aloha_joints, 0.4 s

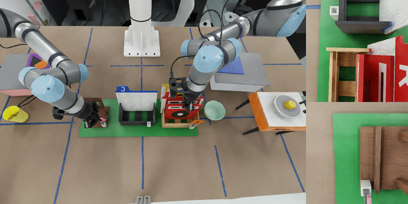R joints 52 -52 78 -74 130 147, 625 -214 126, 1 21 -98, -100 3 -1, 4. L joints -49 -131 -91 -87 -119 37, 588 204 174, 8 -1 -100, -100 4 -8, 6. Camera 853 14 801, -42 6 -91, 5 100 4
[-0.851, -2.293, -1.589, -1.526, -2.070, 0.652, 0.07, 0.909, -0.900, 1.368, -1.293, 2.277, 2.566, 0.04]

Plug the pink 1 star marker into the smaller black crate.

[-0.854, -2.290, -1.597, -1.527, -2.077, 0.650, 0.24, 0.917, -0.901, 1.394, -1.324, 2.282, 2.558, 0.00]
